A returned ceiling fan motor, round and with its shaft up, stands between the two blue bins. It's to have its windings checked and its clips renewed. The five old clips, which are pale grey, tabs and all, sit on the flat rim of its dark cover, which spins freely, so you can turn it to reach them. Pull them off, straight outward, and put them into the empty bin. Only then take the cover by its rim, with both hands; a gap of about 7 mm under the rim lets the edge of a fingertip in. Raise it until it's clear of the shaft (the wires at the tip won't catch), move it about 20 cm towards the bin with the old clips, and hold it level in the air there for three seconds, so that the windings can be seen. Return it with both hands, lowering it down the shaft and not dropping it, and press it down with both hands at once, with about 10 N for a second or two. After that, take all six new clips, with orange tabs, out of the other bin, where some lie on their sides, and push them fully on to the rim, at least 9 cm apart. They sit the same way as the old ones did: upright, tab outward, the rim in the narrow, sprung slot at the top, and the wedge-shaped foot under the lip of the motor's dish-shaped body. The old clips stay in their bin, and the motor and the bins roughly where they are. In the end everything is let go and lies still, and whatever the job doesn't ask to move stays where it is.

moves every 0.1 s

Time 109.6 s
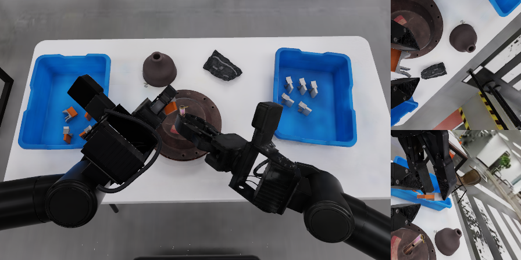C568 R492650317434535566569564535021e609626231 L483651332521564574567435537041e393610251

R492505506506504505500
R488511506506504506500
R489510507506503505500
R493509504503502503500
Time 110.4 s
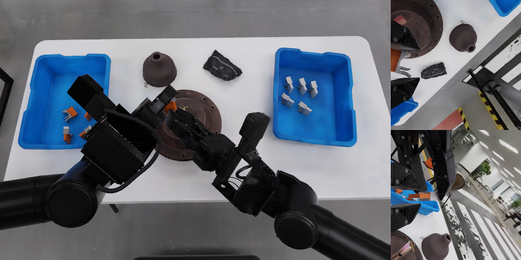C568 R487653323436522573566565538021e599634228 L483651332521564574567435537041e393610251

R495501504
R495501505
R495501505
R496500503500499500479
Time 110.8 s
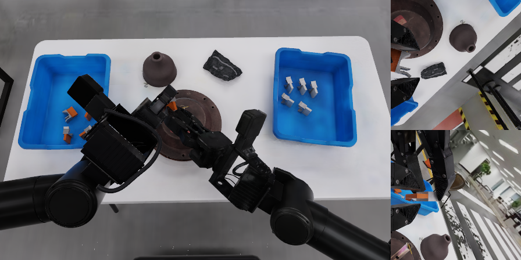C568 R485654324436522573566565538017e598635229 L483651332521564574567435537041e393610251

R498501501500499500479
R499500501500500500487
R499500501500500500494
R499500501500500500494
R499500501500500500494
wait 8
L501500499500500500514
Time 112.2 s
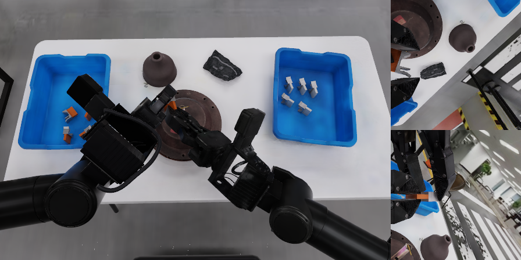C568 R485654325436522573566565538006e597635230 L482651333521564574567435537041e393610251

L501500499500500500508
L501500499500500500507
hold
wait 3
L499497495
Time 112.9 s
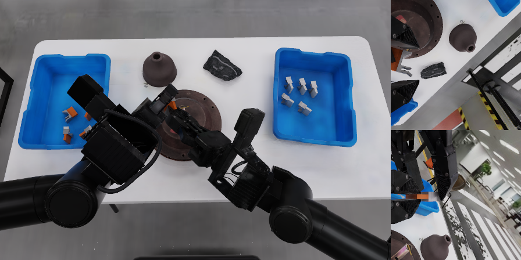C568 R485654325436522573566565538007e597635230 L483650332521564574567435537048e393610251

L497493491
L495487483
L493482478
R507507498501498497494 L484490479498503502476
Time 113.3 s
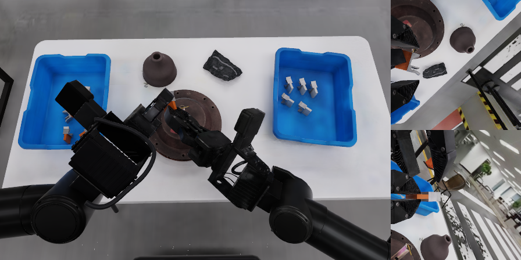C568 R485654324435523573566565539007e598635230 L480646325521564574568436537046e390607248

R514514496502495494494 L473500483496505504476
R521520496503493492494 L467507494495505505482
R524523496504493491494 L469512500496505506494
R525525497504493490494 L467514504496505506500
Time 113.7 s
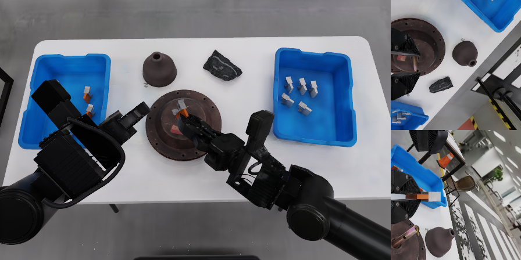C568 R492661323432526568568557547007e604630230 L470649322522570568574443535025e381598241

R524526496503493490494 L466517503495505506500
R524526497503493490494 L464515505496504507500
R523526496503493490494 L466516504496505507500
R524526496503493490494 L466516504496505506500
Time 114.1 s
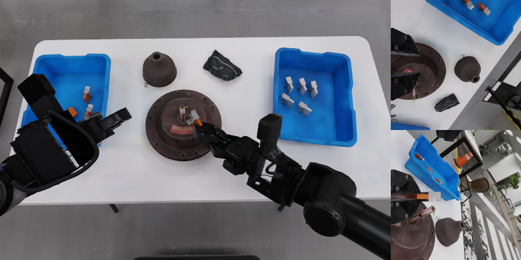C568 R502672321428533561569543558007e611624230 L456658321521578559582453532025e375589234

R524526496503492490494 L464517504495504506500
R523527497504493490494 L464517504495504507500
R523527497504493490494 L465516504496505507500
R522527496503493490494 L465516503495505506500
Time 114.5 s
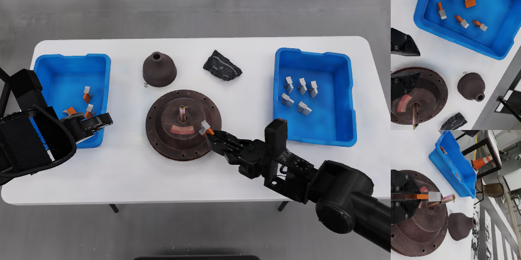C568 R510682319427540555567530568007e614621230 L443665321518584551589463528025e374585231

R523526498503493490494 L465517503495504506500
R522527497503493490494 L465516505496504506500
R523528497503493490494e501500498 L465517503495505506500
R522528497503493490494e500501498 L464517503495505506500
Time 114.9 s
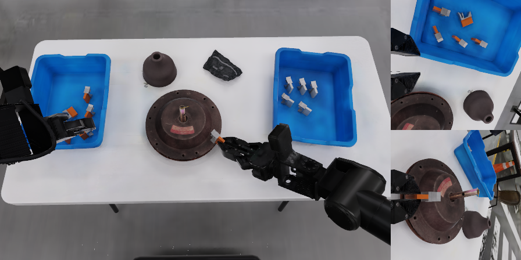C568 R519693317427548549562517576007e615620231 L430673322515589543593473523025e374584231

R521528499503493491494 L466517503495505506500
R518528499503493491494 L467518503495505506500
R517528499503493490494 L467518503495505506500e503509507
R509522499502494493494 L466518502495505506500e504510507
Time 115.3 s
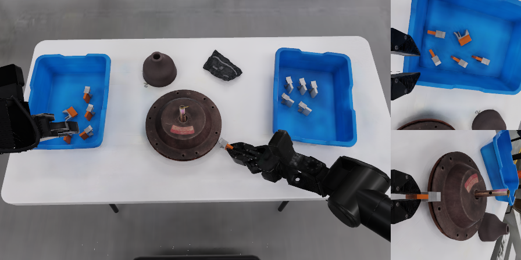C568 R526704317429555544556505583007e614620232 L417680322510593535597483516025e375586234

R503517501502496495494 L467518502495504506500
R499515502502496495494 L467518501494504506500
R500509501501498497494 L476521504495505505500
R500503501 L484522505496504505500
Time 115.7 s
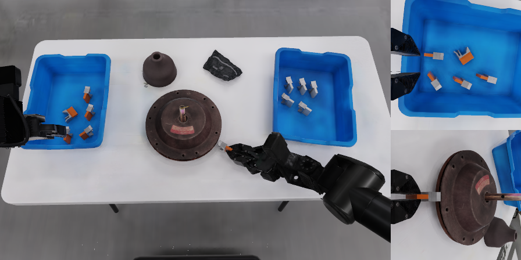C568 R526709317430558542552500585007e612622234 L406689323505596528599492510025e377590239

L491520503496503504500
L492516503497503503500
L493510503498502502500
L496508502498501502500
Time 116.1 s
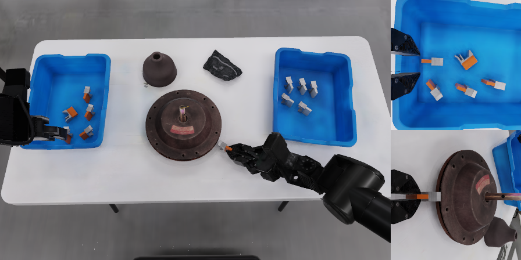C568 R526709317430558543552500585007e612622234 L403695324502597524600496506025e380593243

L498508502
L499508502499501501500
L498508501498501501500
L499507501498501501500
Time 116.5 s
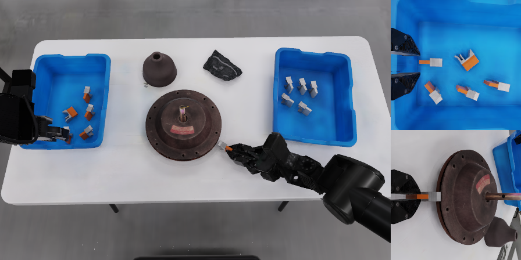C568 R526709317431558543552500585007e612622234 L403698325500598521600498505025e382595246

L499506502499501502500
L499506502
L500503501
L499501500
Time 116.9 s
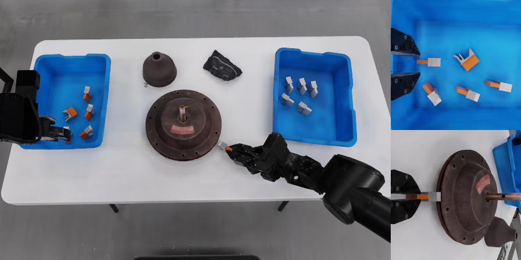C568 R526709317431558543552500585007e612622234 L403700325499598521600500504025e383596248

hold
hold
R499500500 L498503500
R498500501 L498506500
R498500501 L498508499499501500500
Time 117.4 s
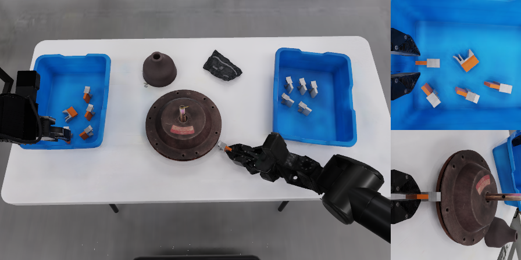C568 R525709317431558542552500585007e611622234 L403701325499598521600500503025e384596248

R498499502 L499508499
R498499502 L498506499
R497499502 L499506500
R497499502 L499508500
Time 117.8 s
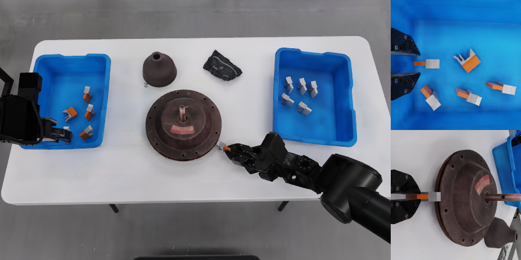C568 R524709317431558542552500585007e611623234 L403704326499598520600500503025e385597249

R497499503 L499509500
R497499503 L499508500
R497499503 L499508500
R498499503 L499507499
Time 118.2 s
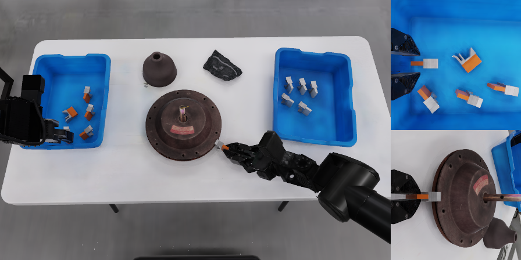C568 R523709318431558542552500585007e610623235 L403707326499598520600500503025e386598250

R497499504 L499507499
R495499504 L499507500
R495499504 L500506500
R495499504 L499503500
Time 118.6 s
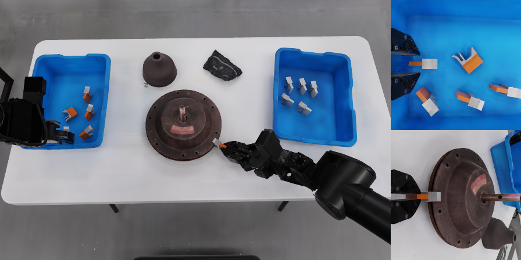C568 R521709319431558542552500585007e609624236 L402709326499598520600500503025e386599250

R495499505
R495498504
R495497504
R494498504
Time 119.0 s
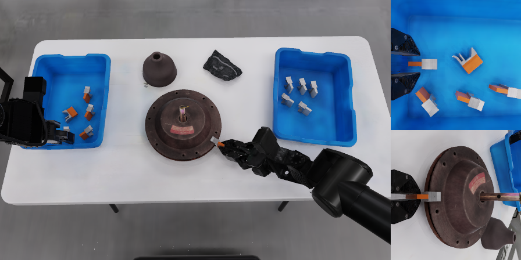C568 R520709321431558542553500585007e608624237 L402709326499598520600500503025e387600250

R495498503
R497498502
R497497502
R498497502
R498497501
R500500500
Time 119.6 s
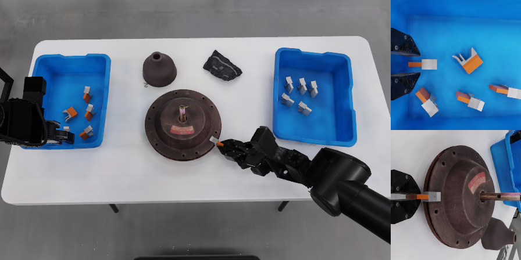C568 R520709321431559542553500585007e608625237 L402709326499598520600500503025e387600250

hold
hold
hold
hold
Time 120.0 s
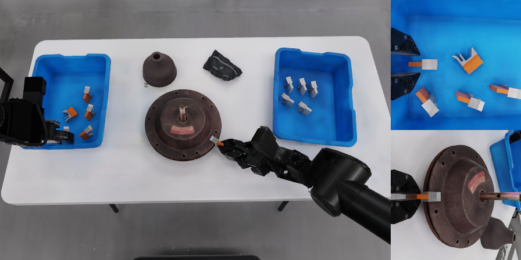C568 R520709321431558543553500585007e608625237 L402709326499598520600500503025e387600250

R499500499499500500519 L500500500500500500475
R500500499499500499519 L500500500500500500475
R501500500500500499516 L500500500500500500484
R503501501500500499506 L500500500500500500494
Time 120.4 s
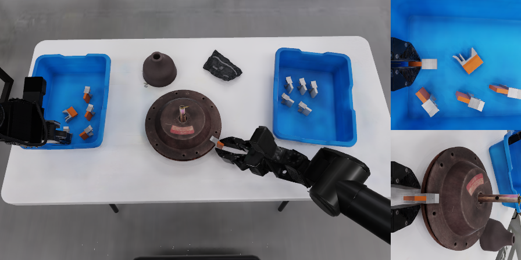C568 R518709321430558542552500585023e607625237 L402709326499598520600500503007e387600250

R503502501 L500500500500500500494
R503502500 L500500500500500500494
hold
hold
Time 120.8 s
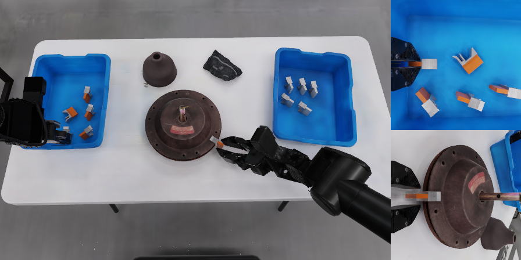C568 R519709321431559542552500585024e608624237 L402709326499598520600500503007e386599250

R503496497 L501492501
R506491495 L501485502500501500494
R510480494501500500500 L511470504502507500494
R512472493502499500500 L520460502502513500494
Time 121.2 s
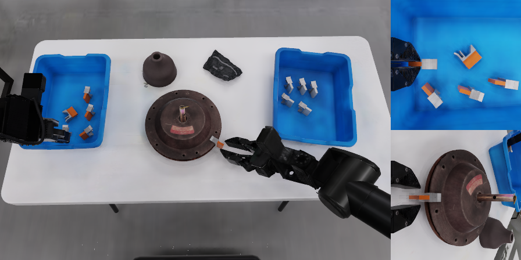C568 R523704319431559542552500586024e612621236 L405702325500598520600501496007e385597250

R509476497506498498500 L526460501501515499494
R504484500509496497500 L524465501501513500494
R501488499510495497500 L523469500501513500494
R502491500510495496500 L525470499501514499494
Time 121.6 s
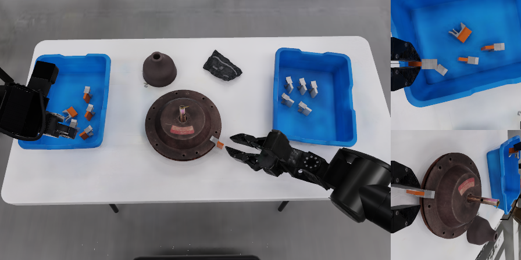C568 R525698319431557545548488587024e616617234 L413691324504598519598500479007e383592250

R501492500511495495500 L526471499502514500494
R501493501511496495500 L525474499502513500494
R501493500510495496500 L529483498501513500494
R501492500510495496500 L534491498501513500494
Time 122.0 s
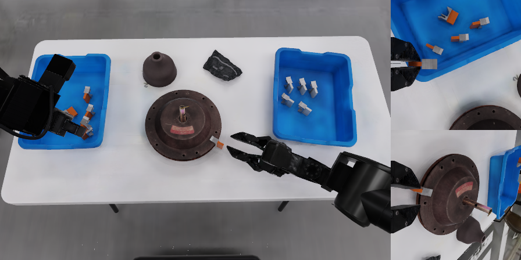C568 R526695319432554549539469587024e618615233 L426682322508598518591500459007e384590252

R503492502510496495500 L537495496501514499494
R501491502511495495500 L535500495500514500494
R501491501512494495500 L536504494500514500494
R501493501511495496500 L533505494500513499494
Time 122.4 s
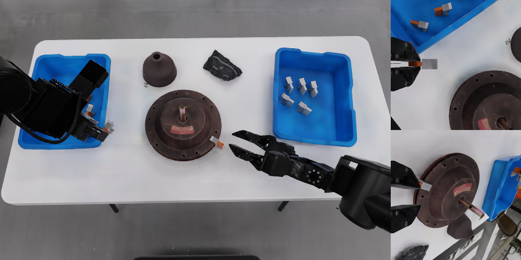C568 R527692320432551553529452583024e619613233 L440683320512598516581500441007e388591257

R502493501510496496500 L525514495500513500494
R503493501510495495500 L522524496501514500494
R502492502511495496500 L523528493500513499494
R501491502511496496500 L520529491499513500494
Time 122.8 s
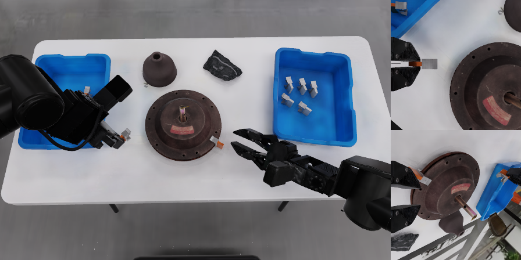C568 R528689321432546556520438576024e620612232 L448692319515598515568501427007e392595260

R503492501510496495500 L520530494500513500494
R502491502511496495500 L519531494500513500494
R503488503514497494500 L513529496499511500494
R504485502515497493500 L510526498499510500494
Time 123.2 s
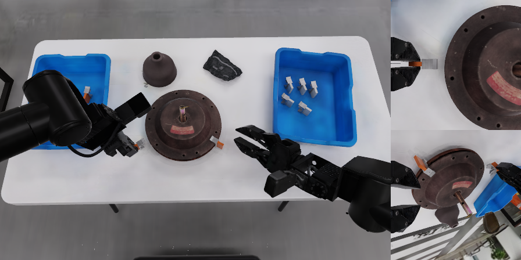C568 R530684322433542561510423564024e622610231 L455704317517598511554500416007e397599263

R502491500509498495500 L504515500500505500494
R502491501510499495500e502500493 L501504500
R504487502515498493500e503499492 L500499502
R505485502515498493500
